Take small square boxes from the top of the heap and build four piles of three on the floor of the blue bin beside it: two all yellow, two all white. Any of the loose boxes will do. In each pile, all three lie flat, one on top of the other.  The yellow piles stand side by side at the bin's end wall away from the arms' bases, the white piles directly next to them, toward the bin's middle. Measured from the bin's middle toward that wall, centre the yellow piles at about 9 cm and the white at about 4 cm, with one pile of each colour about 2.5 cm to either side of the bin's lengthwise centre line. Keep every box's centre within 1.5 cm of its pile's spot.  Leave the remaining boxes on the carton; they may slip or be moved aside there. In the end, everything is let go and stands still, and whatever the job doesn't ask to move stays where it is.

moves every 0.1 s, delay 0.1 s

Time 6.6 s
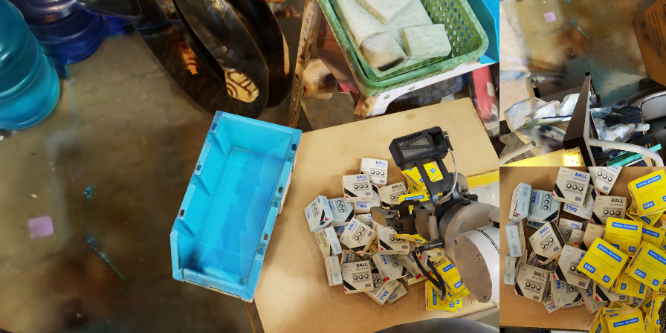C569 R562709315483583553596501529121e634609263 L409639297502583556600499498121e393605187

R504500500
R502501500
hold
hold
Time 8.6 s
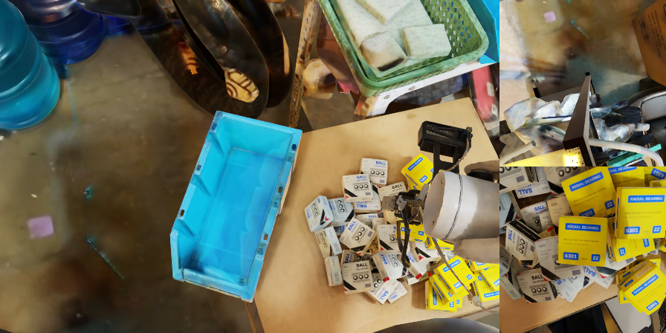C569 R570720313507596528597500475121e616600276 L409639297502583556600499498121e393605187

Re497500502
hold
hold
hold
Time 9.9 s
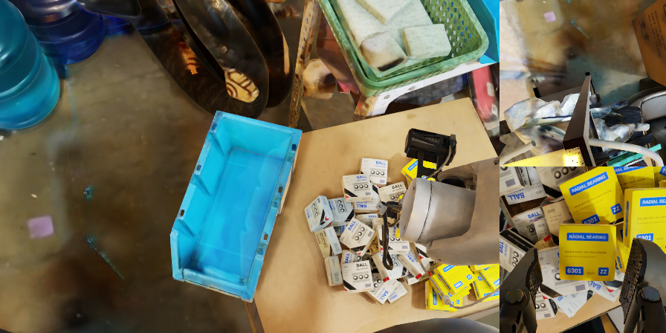C569 R569728313513595528596495474061e605602283 L409639297502583556600499498121e393605187

R500511499
R500510499
R500507500e493502504
R500506500e493501503
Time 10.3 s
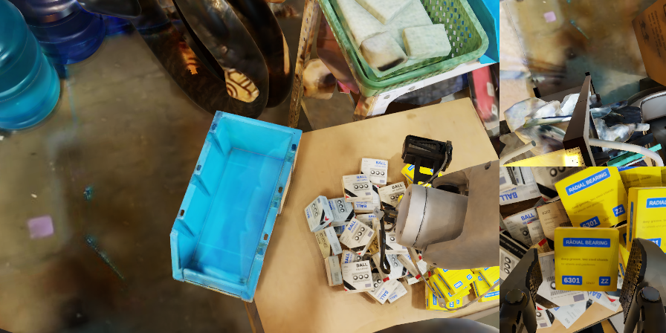C569 R569732312513595528596495474061e604605284 L409639297502583556600499498121e393605187

R501503500500500499460
R501501499500500500460
R500500500500500500460
R500500500500500500460
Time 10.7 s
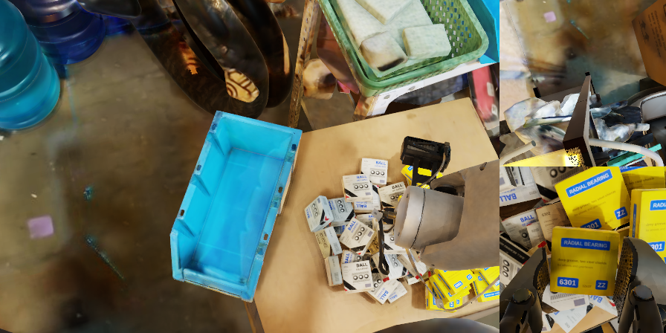C569 R569733312513595528596494474049e602605285 L409639297502583556600499498121e393605187

R500500500500500500460
R500492500
R500484500
R490466504
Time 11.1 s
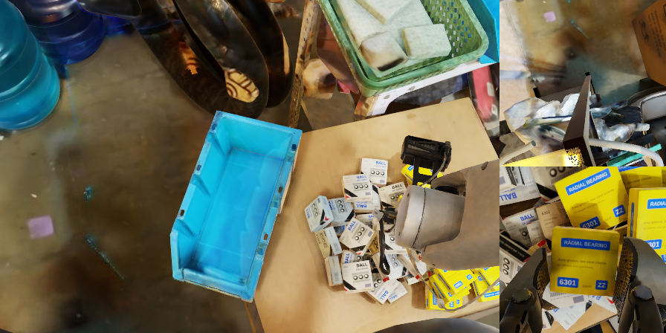C569 R569732312513595528596494474049e602604285 L409639297502583556600499498121e393605187

R481453508
R483466510
R493487505e494489496
Re495495499
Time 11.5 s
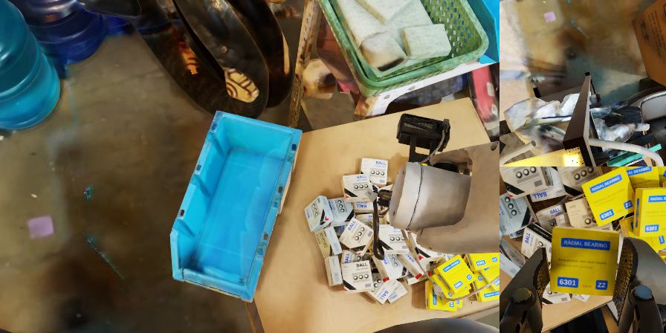C569 R564718315513595529596495474049e603595280 L409639297502583556600499498121e393605187

hold
hold
hold
R486500506501500499490
R472500512503500498490
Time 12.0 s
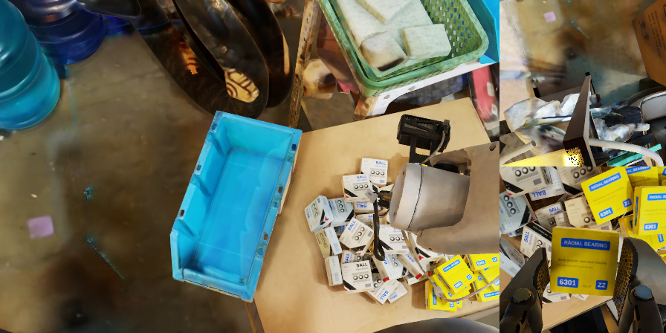C569 R563718315514595528596494474049e600595281 L409639297502583556600499498121e393605187

R470499513504499499490
R471500512503500498490e462499507
R469500514504501497490e455498506
R465498517506499496490
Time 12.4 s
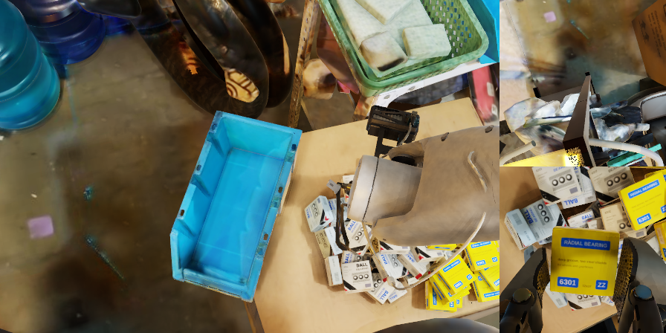C569 R552718319516593532596493472049e588596284 L409639297502583556600499498121e393605187

R465499515506499497490
R465500514506499497490
R465500514505500497490e455505497
R465499514505500497490e453504494
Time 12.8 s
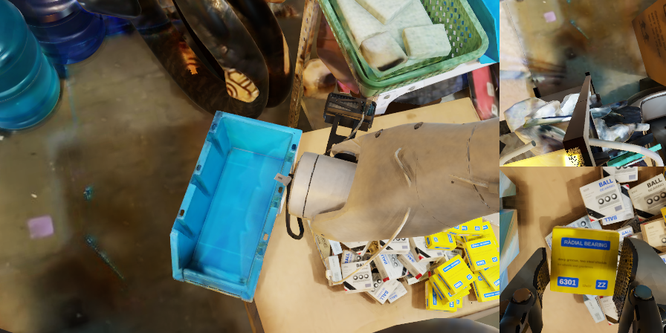C569 R539717326521590539595491471049e573598285 L409639297502583556600499498121e393605187

R465498516506499496490
R465499515506500496490
R464500514506500497490
R464500514505499497490e463514490
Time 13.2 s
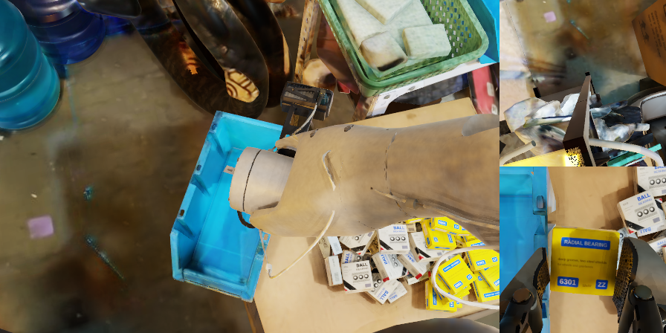C569 R525716332526585546594488469049e557601283 L409639297502583556600499498121e393605187

R467500512504500497490e466514490
R478499509504500498490
R482500507
R484501507
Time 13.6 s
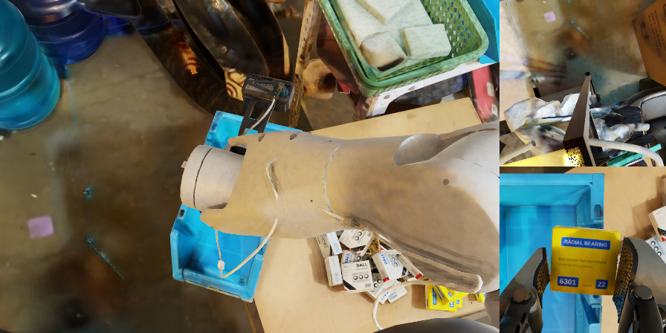C569 R514716336528582550594487468049e546606280 L409639297502583556600499498121e393605187

R483500507501500499490
R486501505
R488501504501499500490
R491501504
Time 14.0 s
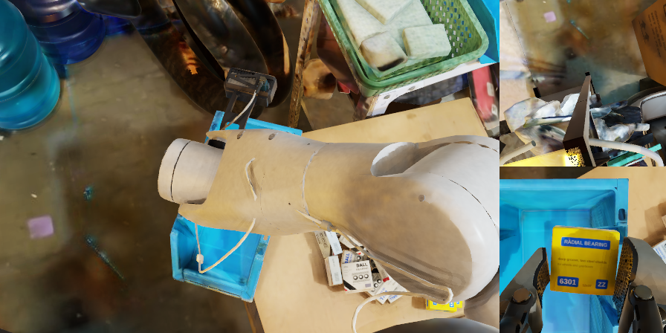C569 R509716339529581550594486468049e542610280 L409639297502583556600499498121e393605187

R493500503
R493500503501500500490
R493500503
R493501503
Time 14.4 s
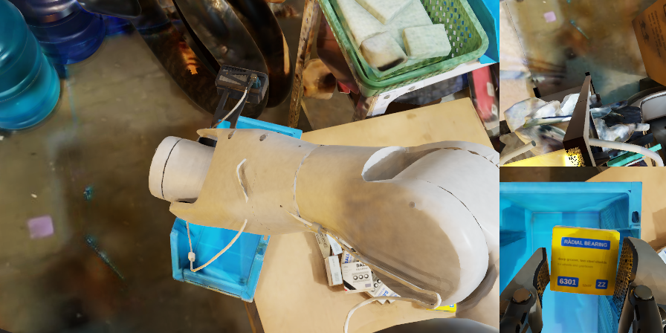C569 R506716340529581551594487468049e541612279 L409639297502583556600499498121e393605187

R495501502
R498500501
hold
hold
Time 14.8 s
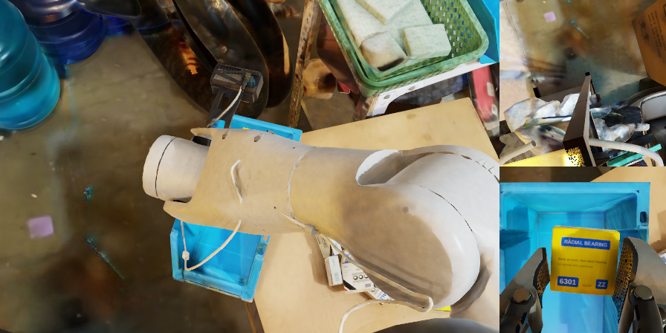C569 R505716341529581551594487468049e540614279 L409639297502583556600499498121e393605187

hold
R503514504498499498490
R506529507496498497490
R507532505495499498490
R505533503494499498490
R503535503494499497490
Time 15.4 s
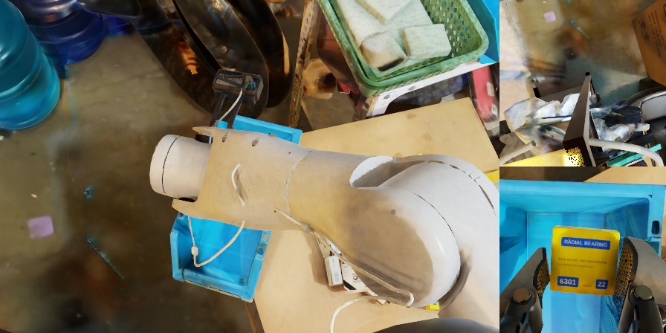C569 R506724342530582548594483471049e539621280 L409639297502583556600499498121e393605187

R502539501494499497490
R500538500497499499490
R500537501
R500530500
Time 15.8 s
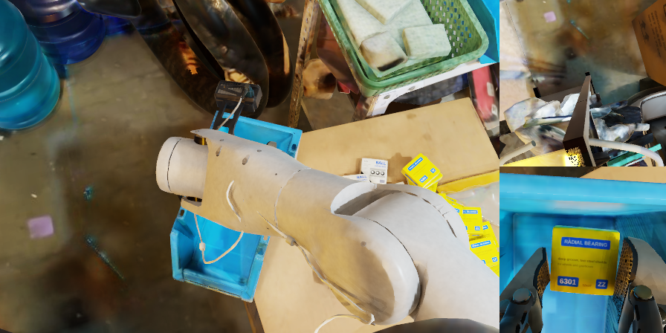C569 R507740344532585543594478474049e536637277 L409639297502583556600499498121e393605187

R500523500
R499514500
R499509499
R499504500500499500514
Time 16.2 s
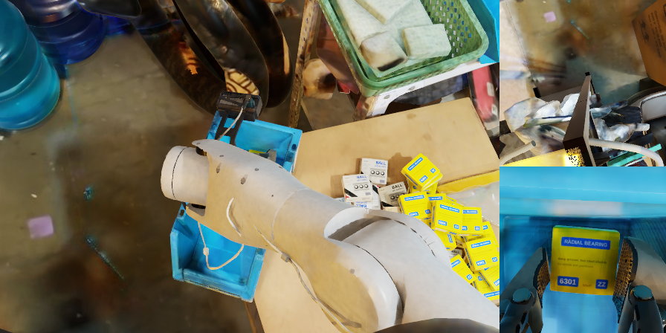C569 R507748344532585542594478474049e536647274 L409639297502583556600499498121e393605187

R500502500500499500511
R500500500500500500508
hold
hold
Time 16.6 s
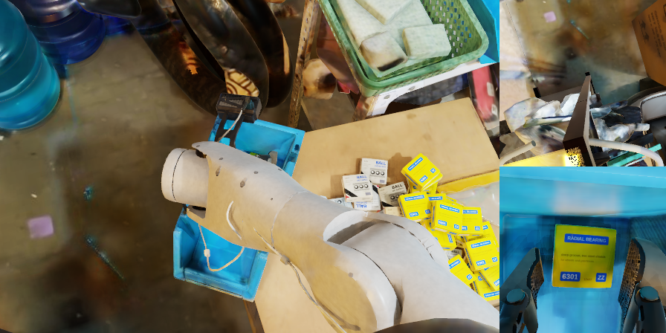C569 R507748344532585543594478474059e535649274 L409639297502583556600499498121e393605187

hold
R502499502499502498494
R504498503498504497494
R503496505501502496484
R504497503501501495487
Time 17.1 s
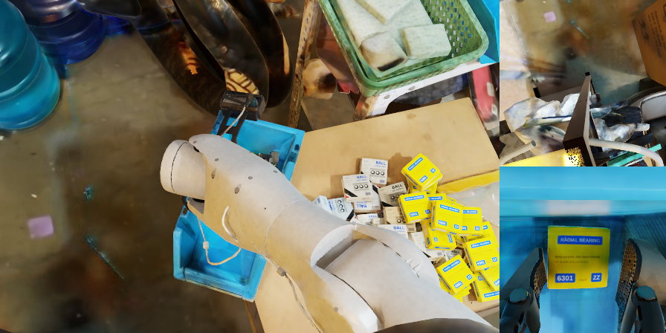C569 R508748344534586538593476471054e534652271 L409639297502583556600499498121e393605187

R504498502501501496484
R503499501500501497490
R501500500500501498495
hold
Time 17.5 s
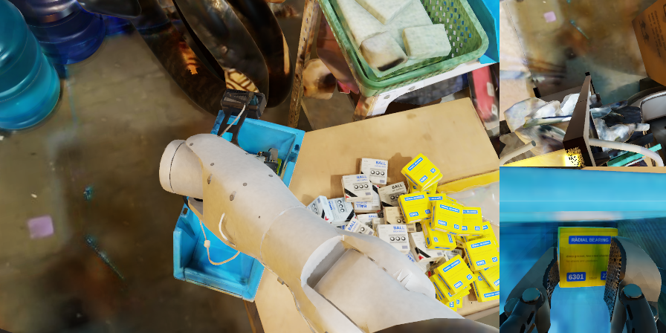C569 R510748345537584539592474470034e533653269 L409639297502583556600499498121e393605187

R499490499
R498479499
R494468498500502501500
R496462501502501502500
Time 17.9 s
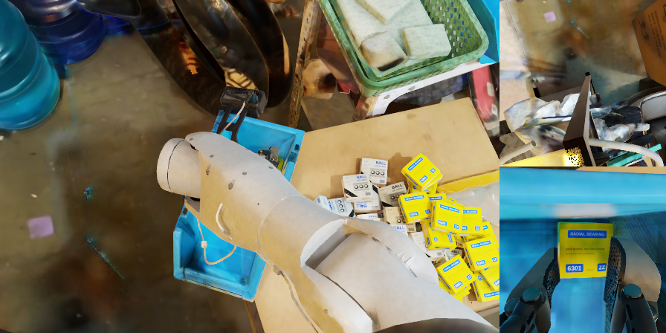C569 R510744344538584539592473470034e532647271 L409639297502583556600499498121e393605187

R494453498507500507528
R494446495513499512528
R491443482514498512518
R488445472514498512500e516432492
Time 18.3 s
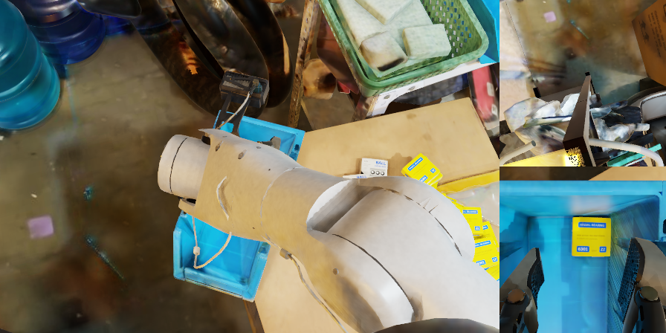C569 R506725342526582550594490468060e532618273 L409639297502583556600499498121e393605187

R491468480508499507500e515464498
R498490491
hold
hold
